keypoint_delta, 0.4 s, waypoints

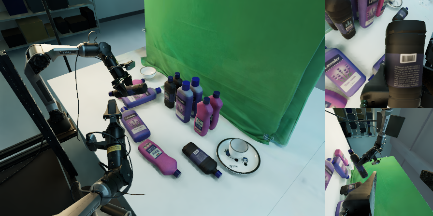R -168 464 478, -19 -27 94, 12 -96 -25, 99. L -163 580 740, 49 79 -37, -24 -29 -93, 71. Camera 771, 0 68 73, 100 0 0

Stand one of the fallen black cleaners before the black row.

R500500500 L489453416550440506514452412
